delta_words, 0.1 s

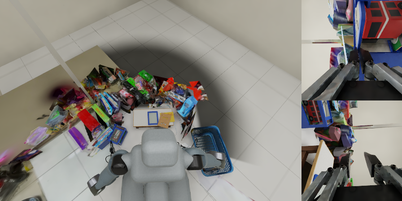R -28 1364 374, -83 0 56, 0 -100 0, 30. L -415 1513 326, -26 0 97, 0 100 0, 4. Camera 1647, 0 88 47, 100 1 0

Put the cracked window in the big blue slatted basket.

R right 0 tipaway 0 open 1 L left 13 near 29 tipaway 0 close 4
